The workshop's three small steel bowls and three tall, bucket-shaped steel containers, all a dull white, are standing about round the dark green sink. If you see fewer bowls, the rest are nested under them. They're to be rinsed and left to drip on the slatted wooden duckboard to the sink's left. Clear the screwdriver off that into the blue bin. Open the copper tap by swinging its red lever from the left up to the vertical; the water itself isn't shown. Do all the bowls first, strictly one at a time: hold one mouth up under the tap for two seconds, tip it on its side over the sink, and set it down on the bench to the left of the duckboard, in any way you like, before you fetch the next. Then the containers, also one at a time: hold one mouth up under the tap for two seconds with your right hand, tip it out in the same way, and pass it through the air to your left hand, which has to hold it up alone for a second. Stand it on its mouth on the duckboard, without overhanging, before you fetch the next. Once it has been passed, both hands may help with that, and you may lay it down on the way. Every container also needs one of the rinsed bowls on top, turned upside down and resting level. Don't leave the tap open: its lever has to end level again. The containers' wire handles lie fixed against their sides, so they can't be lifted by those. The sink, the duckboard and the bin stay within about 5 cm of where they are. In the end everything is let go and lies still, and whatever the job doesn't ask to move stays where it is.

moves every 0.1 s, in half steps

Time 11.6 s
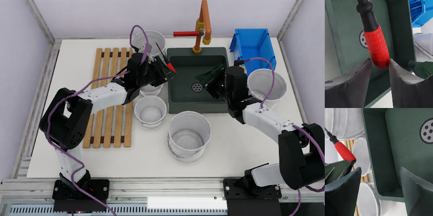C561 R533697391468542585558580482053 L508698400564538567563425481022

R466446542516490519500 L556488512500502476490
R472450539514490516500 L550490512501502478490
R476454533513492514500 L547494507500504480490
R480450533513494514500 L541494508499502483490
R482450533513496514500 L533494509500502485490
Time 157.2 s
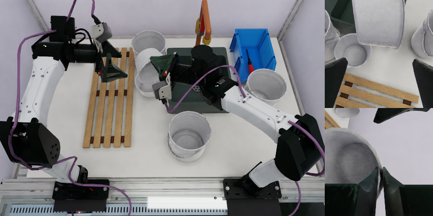C561 R486656381407515533491402518005 L465660381591534523528491404086

R488488492
R493494494
hold
hold
hold
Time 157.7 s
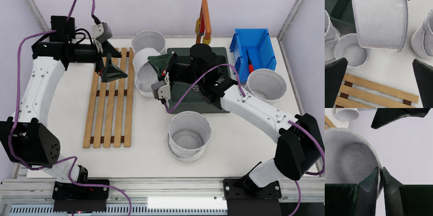C561 R484655380406515531491402518005 L466660381591534523528491404086

hold
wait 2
L518504505499498507500
L535506510498498514500
L534506511498498514500
L529510515497494512500
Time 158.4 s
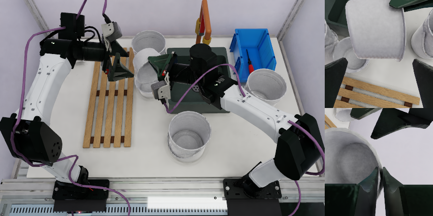C561 R484655380406515531490402518005 L471661382590538521525493403086

L516516517495492509500
L509512516496490506500
L513510518500492504500
L515504517
L515504517
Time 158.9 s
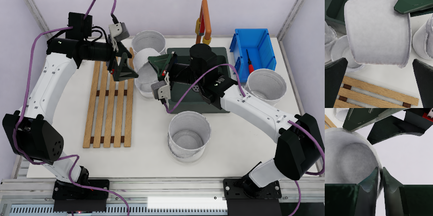C561 R484655380406515531490402518005 L474663383588542522528492404086

L515506517
L514508516
L515510513
L514512511
L509512509
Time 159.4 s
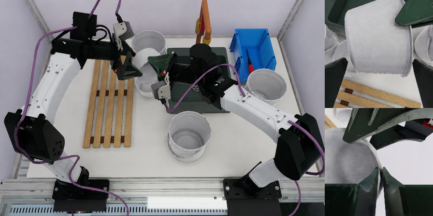C561 R484655380406515531490402518005 L477663384588542523528493404086

L504514509
L501516506
L499516507
L500516504
L500514504
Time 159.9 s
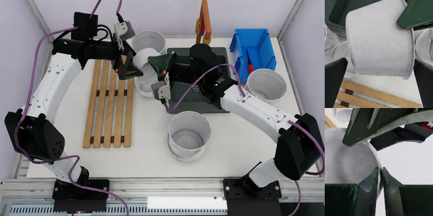C561 R484655380406515531490402518005 L478664385588542524529493405086

L500512504
L499506503
hold
hold
hold
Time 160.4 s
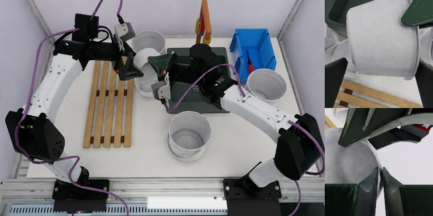C561 R484655380406515531490402518005 L478665385587542524530493405086

hold
hold
L499500498500502500460
L499500498500502500460
L498500501500500500460
L500500500500500500460
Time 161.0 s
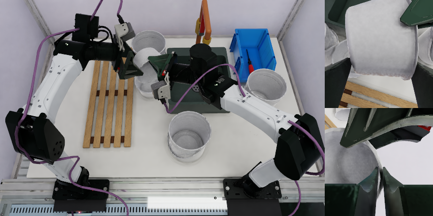C561 R484655380406515531490402518005 L478665385587542524530492405075

L500500500500502500460
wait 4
R505498496500500500526
R509498491500500500526
R535494480500500500522
R559496466 L500488500
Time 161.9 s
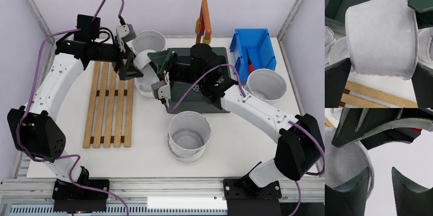C561 R485653379406514531491402516030 L478667385587543522529490405075

R585500456495504503500 L493484503504496498490
R600506454492508506500 L485490507502492499490
R580530472481516511500 L472498511498486501490
R549560493469522514500 L457504517496480500490
R521582512460530518500 L444512522491472500490
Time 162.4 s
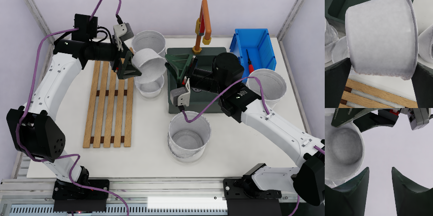C561 R498648372407505536501401515030 L475668387587543525532489406075

R512588525455538523500 L437518520487470500490
R507578525458542528500 L439516520487468500490
R510570531460546532500 L442508518488468499490
R512574536458550533500 L444508517488468499490
R516578539458550533500 L444508517490466498490
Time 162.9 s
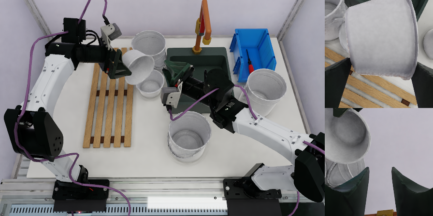C561 R496656374415497553522407530030 L464674391581548534547480414075

R519576537458552533500 L442506518490466498490
R521576536458552533500 L442506518490466498490
R522576534459552535500 L443504520491466500490
R524578533460552534500 L443506520491466500490
R526580532460552532500 L443510520491466500490
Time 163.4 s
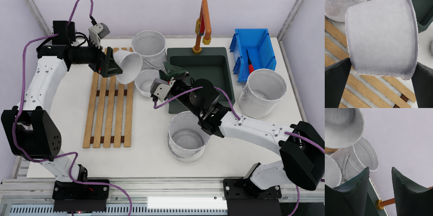C561 R495661379430493571545418536030 L455677394575551542560474424075

R527580529460552532500 L441512521490464498490
R526576528462550533500 L438514522488464499490
R526568528463550535500 L436514523488464499490
R524558528466550536500 L436514523489466501490
R522548528467552539500 L435520526488466499490
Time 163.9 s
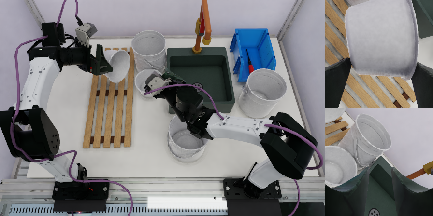C561 R495673383453498588569437536030 L443680397565556552574470440075

R518546525469552538500 L433526527487466500490
R519556522468550535500 L432530529484466499490
R521564521465550534500 L430532530484464499490
R524570520463550530500 L431528532485464500490
R524576518462550528500 L428520531487464500490
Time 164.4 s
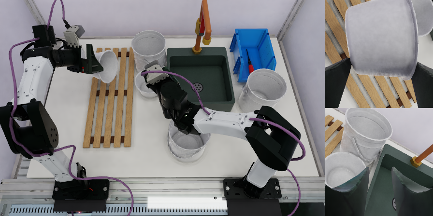C561 R494676388477503597589461523030 L432686401555562556583465457075

R522578514462548527500 L427516534487466501490
R523582511462548527500 L424514535487466500490
R524584509461548525500 L423516533487464500490
R526586508462548522500 L425520528485464500490
R527588505462548522500 L426522525485464500490
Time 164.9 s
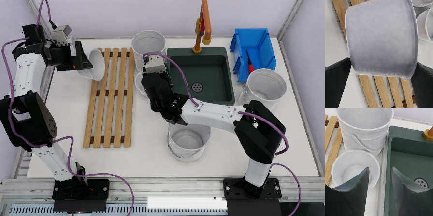C561 R492681392497517598599486506030 L419691406544567560589463475075

R532590503461550520500 L424520526485464500490
R537592503460550518500 L423520529487464500490
R543590502460552518500 L422522527487464500490
R547590501461552516500 L423524524487464500490
R555588501461554516500 L427524523485464500490
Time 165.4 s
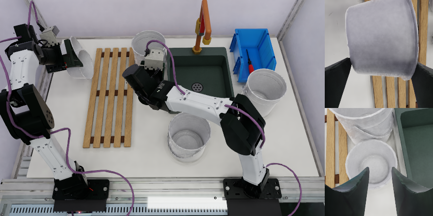C561 R488689394511536593599507485030 L406697411534572560592462494075

R560588501460554514500 L427524523485462500490
R558586497460552514500 L427524523487462501490
R555584495458550515500 L429524522487462501490
R554582488459548512500 L432532520487462501490
R553578486459546510500 L435536521489464501490
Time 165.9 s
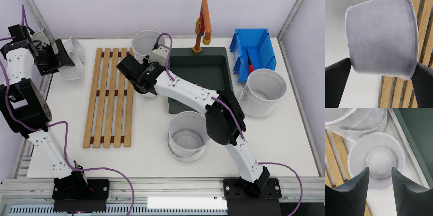C561 R488697399523555580589522460030 L395703414523578558592463513075

R557566480467534500500 L451526514492472502490
R558556478472526496500 L462528513496476502490
R557548476477520489500 L467524515501480502490
R549538482480518490500 L472524515503484503490
R545534488483516488500 L475528512503486501490
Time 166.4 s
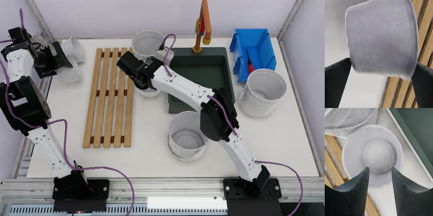C561 R488701398526564572582524448030 L392708415519580557591464521075

R549534486484514485500 L478536506501486502490
R551534487485512483500 L482536504498488501490
R550532488487510482500 L482534504500488500490
R548528489490508483500 L483530506501490502490
R544526491490508483500 L484530503501490502490
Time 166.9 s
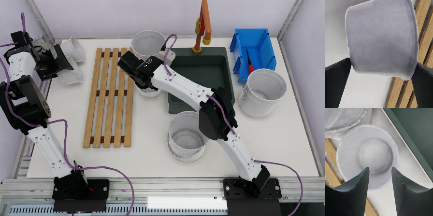C561 R491703398529566569580522445030 L391712416518580557591464523075

R537520490491506486500 L486530502501490502490
R527518487494502487500 L484526503501490502490
R516512491498500490500 L486520502500490500490
R508506494499500494500 L486514504500490500490
R503492501 L486512502500490500490
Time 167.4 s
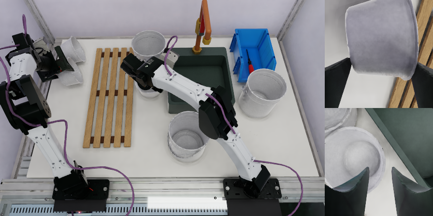C561 R495707396534567565580515442030 L391714416517580557591464523075

R499490503 L486512502500490500490
R499490503 L486512502500490500490
R496492502 L487512501500492500490
R497492503 L490512498498494501490
R496492502 L494510496
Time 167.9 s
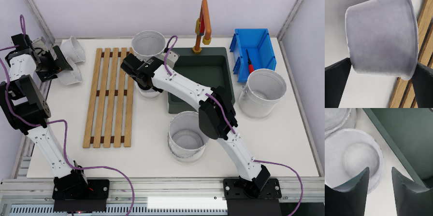C561 R495706396535567566580514442030 L389715417516579559590463525075

R496492502 L497510495
R496494502 L499510494
R497494503 L499510494
R497492503 L499510494
R496494502 L501508493
R496494502 L501508493
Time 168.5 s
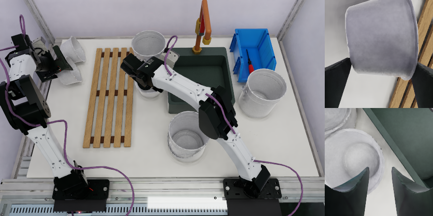C561 R495706396535566566580515442030 L389715417515579559589463526075

R496494502 L501508493
R498494501 L501508493
R498494501 L501506493
R500494500 L500504496
R500494500 L501502497
R498494501
R500494500
R500496500
R500496500
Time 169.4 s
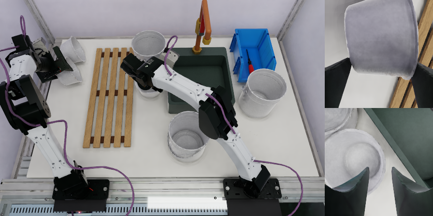C561 R495706397535566566580515442030 L389715416515580559589464526075

R499496498
R500496500
R500496500
R500496500 L501500497499500498514
L500500500499500498513
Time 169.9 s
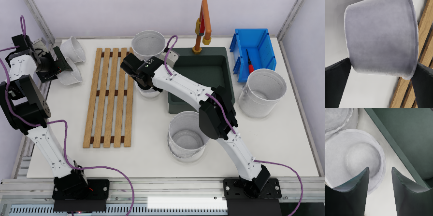C561 R495706397535566566580516442030 L389716416515581557590465527080

L500500500499498498512
L502488508506500499500
L499470518513500500500
L500466520516502501500
L499466518514502502500
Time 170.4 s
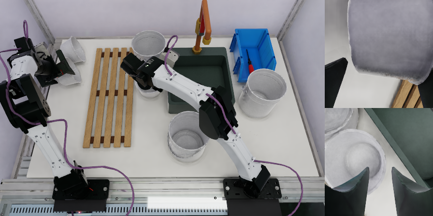C561 R495706397535566566580516442030 L389720414515583553589466529086

L500468515513502500500
L503470512511502499500
L503466503509500500500
L504468494506500499500
L504462476
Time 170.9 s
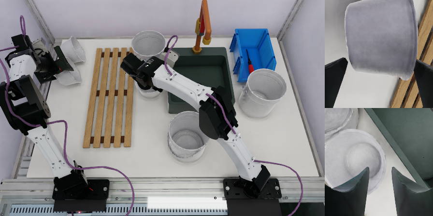C561 R495706397535566566580516442030 L389714416514580559590465526086

L505460458
R501514502 L506460446
R503524505 L507460439494500496500
R503526505 L510478451492502497500
R503542503 L511496462489502496500
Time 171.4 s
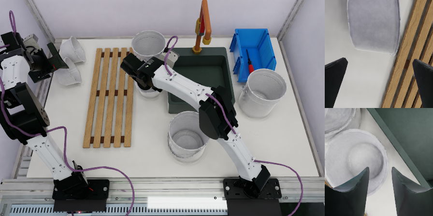C561 R494706397534566567580517443030 L388704410512577562590464526086

R506550504 L510514469487504495500
R508554503 L511522471487504495500
R509548505 L508520474488502497500
R508542503 L508518479489502496500
R507538501 L507516481490502498500
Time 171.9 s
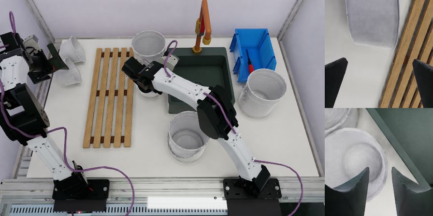C561 R494712398534566567580518443030 L389703408513578561590464526086

R506540499 L505516482492502497500
R508540498 L505514482492502497500
R508540498 L505516482492502497500
R508540498 L504512485493502499500
R510534498 L504510489
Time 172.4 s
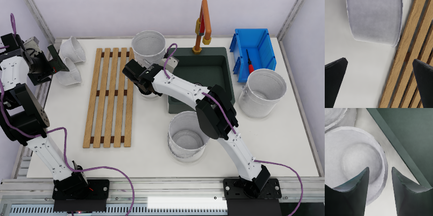C561 R494715398533566568580518443030 L389704406514580559589464527086

R510530498 L502506495
R511530495496500495500
R511528495495500494500
R511528495495500494500
R511526495495500494500
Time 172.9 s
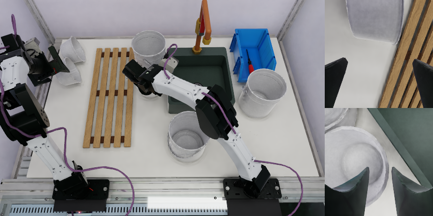C561 R494715398533566568580519443030 L390705406515580558590464527086

R511526495496500495500
R509522496496500495500
R506516499
R499506503
R498504501
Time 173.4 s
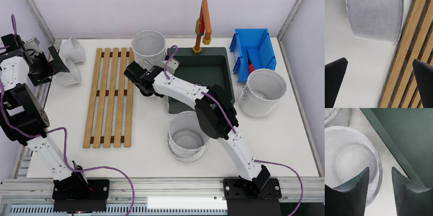C561 R496718398535566567580516443030 L390705406515580558590464527086

R497504499
R497504499
R498504501
R498504501
R498504501
R498504501
R497504499
R498504501
R498504501500500500470
R498504501500500500470
R498502501500500500481
R499504498497500499495
